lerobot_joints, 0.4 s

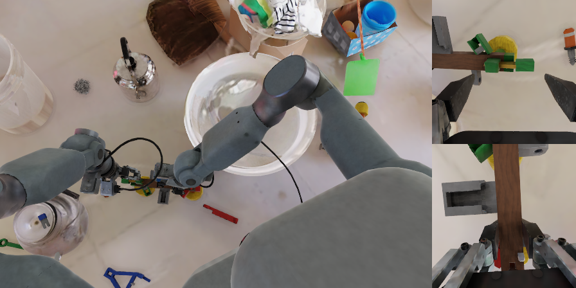R joints 7 85 -95 83 105 -29 29, 355 111 107, 13 22 -97, 86 -51 0, 28. L joints -32 -57 121 -81 63 -33 -3, 435 245 164, -7 -11 -99, 51 85 -13, 87. Camera 110 68 1198, 28 -14 -95, -44 -90 0
{"right_j1.pos": 7.2, "right_j2.pos": 85.1, "right_j3.pos": -95.5, "right_j4.pos": 82.7, "right_j5.pos": 104.5, "right_j6.pos": -29.1, "right_j7.pos": 28.7, "right_grip.pos": 28, "left_j1.pos": -32.4, "left_j2.pos": -57.3, "left_j3.pos": 121.3, "left_j4.pos": -81.5, "left_j5.pos": 63.4, "left_j6.pos": -33.2, "left_j7.pos": -3.3, "left_grip.pos": 85}

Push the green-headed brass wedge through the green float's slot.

{"right_j1.pos": 7.2, "right_j2.pos": 85.1, "right_j3.pos": -95.5, "right_j4.pos": 82.7, "right_j5.pos": 104.5, "right_j6.pos": -29.1, "right_j7.pos": 28.7, "right_grip.pos": 0, "left_j1.pos": -31.8, "left_j2.pos": -60.3, "left_j3.pos": 124.7, "left_j4.pos": -79.6, "left_j5.pos": 61.3, "left_j6.pos": -30.9, "left_j7.pos": -5.5, "left_grip.pos": 87}
